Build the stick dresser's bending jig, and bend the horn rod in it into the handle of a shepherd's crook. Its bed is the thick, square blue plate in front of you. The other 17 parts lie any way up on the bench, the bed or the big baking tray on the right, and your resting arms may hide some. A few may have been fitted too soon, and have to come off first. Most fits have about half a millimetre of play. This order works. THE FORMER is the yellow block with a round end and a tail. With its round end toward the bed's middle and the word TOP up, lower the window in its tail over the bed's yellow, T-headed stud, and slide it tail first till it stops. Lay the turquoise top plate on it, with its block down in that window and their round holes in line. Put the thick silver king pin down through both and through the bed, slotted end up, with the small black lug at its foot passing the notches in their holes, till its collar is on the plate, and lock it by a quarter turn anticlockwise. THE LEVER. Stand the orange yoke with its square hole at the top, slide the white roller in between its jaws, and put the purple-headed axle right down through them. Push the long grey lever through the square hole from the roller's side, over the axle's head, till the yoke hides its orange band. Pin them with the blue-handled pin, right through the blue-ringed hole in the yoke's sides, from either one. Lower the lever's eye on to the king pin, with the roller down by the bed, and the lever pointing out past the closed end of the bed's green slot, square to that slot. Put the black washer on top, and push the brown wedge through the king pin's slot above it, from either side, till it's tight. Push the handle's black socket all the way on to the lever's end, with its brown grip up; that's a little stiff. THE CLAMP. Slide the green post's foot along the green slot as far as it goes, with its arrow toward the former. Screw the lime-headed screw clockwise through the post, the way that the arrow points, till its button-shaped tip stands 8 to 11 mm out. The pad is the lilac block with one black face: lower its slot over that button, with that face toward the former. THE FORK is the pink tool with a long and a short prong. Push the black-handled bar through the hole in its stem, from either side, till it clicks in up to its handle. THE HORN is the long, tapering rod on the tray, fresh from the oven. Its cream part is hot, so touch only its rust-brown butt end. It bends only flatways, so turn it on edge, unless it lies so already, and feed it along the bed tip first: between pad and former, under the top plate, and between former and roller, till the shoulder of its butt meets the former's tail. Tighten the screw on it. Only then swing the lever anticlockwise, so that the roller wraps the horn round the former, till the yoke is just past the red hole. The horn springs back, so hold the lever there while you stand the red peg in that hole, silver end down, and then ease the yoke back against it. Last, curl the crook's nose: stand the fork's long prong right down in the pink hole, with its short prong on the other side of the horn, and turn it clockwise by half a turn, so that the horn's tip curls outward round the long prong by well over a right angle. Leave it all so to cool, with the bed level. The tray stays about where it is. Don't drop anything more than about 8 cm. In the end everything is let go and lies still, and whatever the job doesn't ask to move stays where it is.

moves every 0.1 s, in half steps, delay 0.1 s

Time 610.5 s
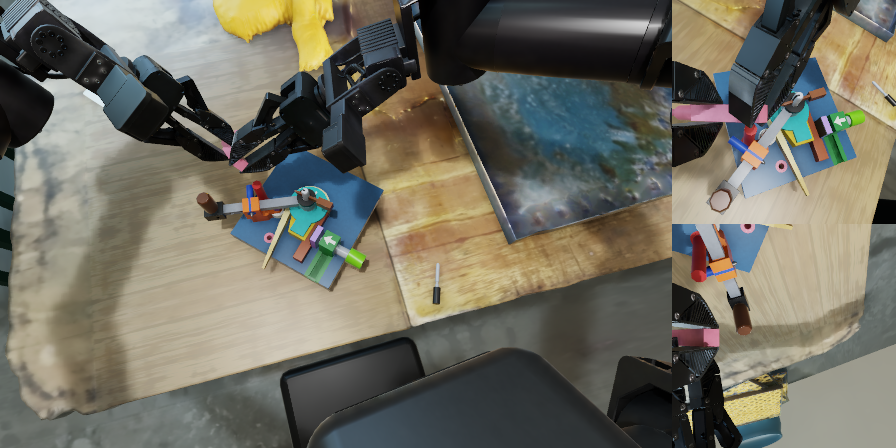C572 R462626314421556477439423522016e582563297 L459630323547588499435533431017e409577246

L500500500500500500519
L500500500500500500508
hold
hold
hold
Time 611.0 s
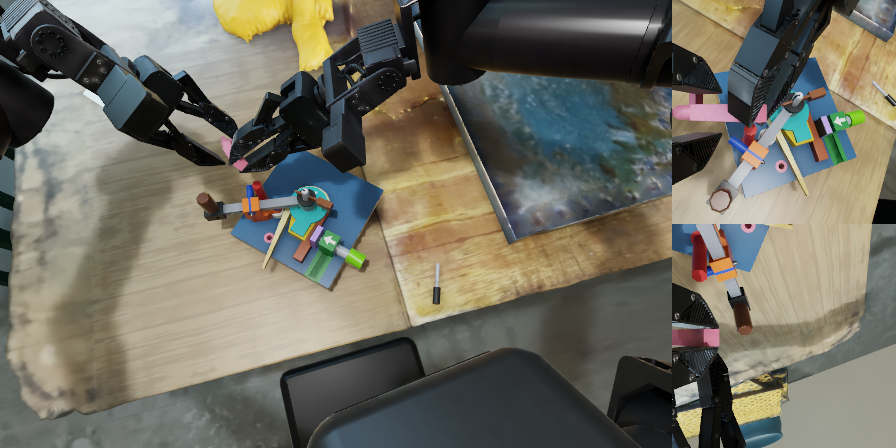C572 R462626314421556477440423522016e582563297 L459630323547588498435533431036e409577246

hold
L500492500
L500484500
L500466502
L500452502
L499444504
L497444503
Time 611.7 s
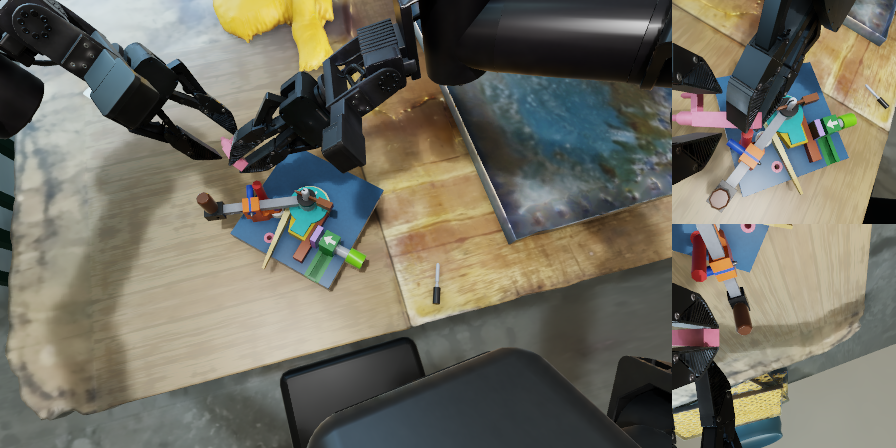C572 R462626314421556477440423522016e582563297 L459622322547588498435533431036e409574246

L497444503
L500444502
L500466502e504474499
L500486502e502482499
L493500503
